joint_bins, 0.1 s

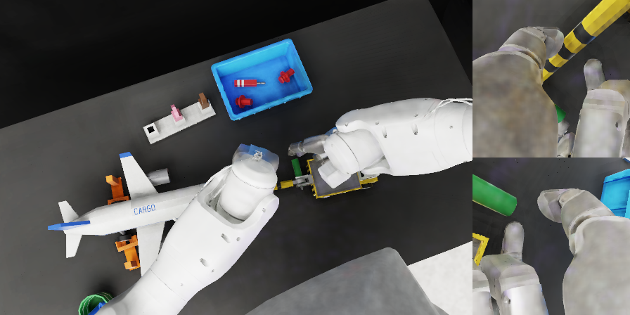R joints 105 -34 -55 95 36 -33 -20, 406 -133 47, 12 76 -64, 11 63 77, 24, tips -42 -82 195, -37 -112 194, -19 -80 96, 0 -82 92, 20 -87 81. L joints 49 -17 21 86 -119 49 -27, 364 -48 46, -30 5 -95, 91 -28 -30, 28, tips -43 82 196, -41 116 196, -17 78 100, 1 80 93, 21 83 84. Camera 256 60 998, 19 -7 -98, -35 -94 0

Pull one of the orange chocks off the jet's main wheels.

129 130 127 127 130 129 128 70 128 128 128 128 128 128 128 128 128 128 128 128 128 128 128 132 126 124 128 134 126 126 81 128 128 128 128 128 128 128 128 128 128 128 128 128 128 128
